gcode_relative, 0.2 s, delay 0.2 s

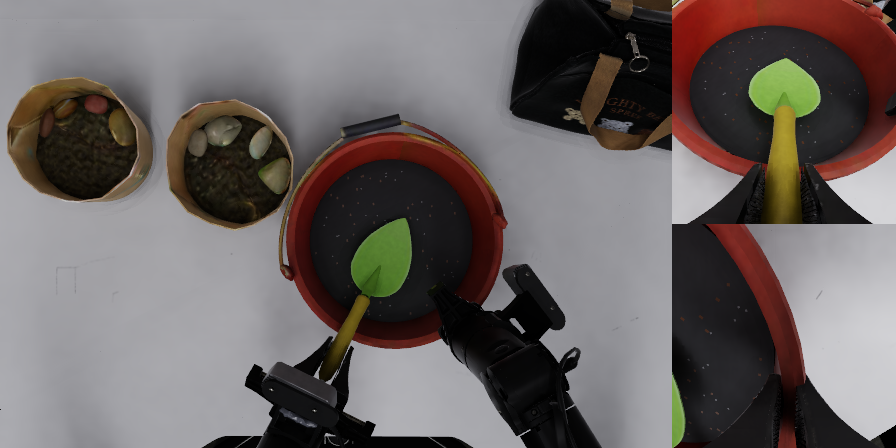R 316 -128 164, 17 14 -98, -76 -62 -22, 7. L 280 15 206, 67 -39 -63, -43 -90 10, 18. Camera 412 17 1106, 2 0 -100, 1 -100 0

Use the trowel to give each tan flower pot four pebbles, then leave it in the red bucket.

T1 G91 G1 X0.0 Y0.0 Z0.0 A0.0 B0.0 C0.0 S0.0
T2 G91 G1 X0.0 Y0.0 Z-0.3 A0.0 B0.0 C0.0 S0.0
